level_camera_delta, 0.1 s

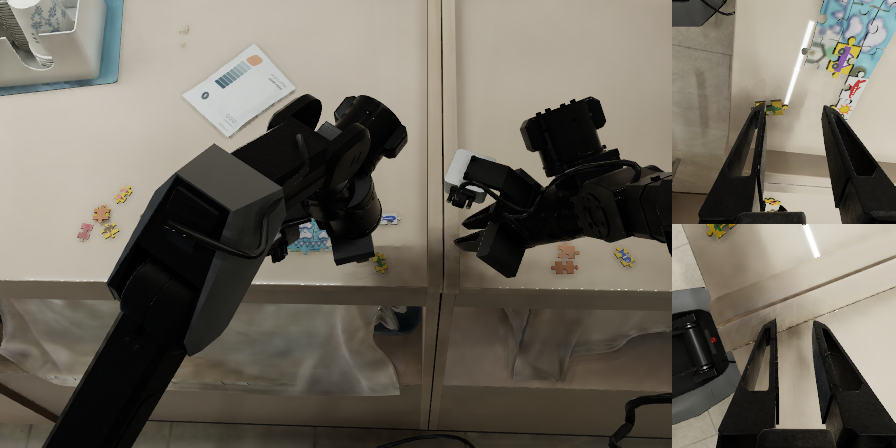R 81 817 388, -58 78 24, 41 2 91, 18. L -43 826 387, 9 100 4, -16 -3 99, 31. Camera 862, -8 89 44, 100 8 0

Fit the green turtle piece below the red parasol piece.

R498489504503500502502 L510505494497487498499
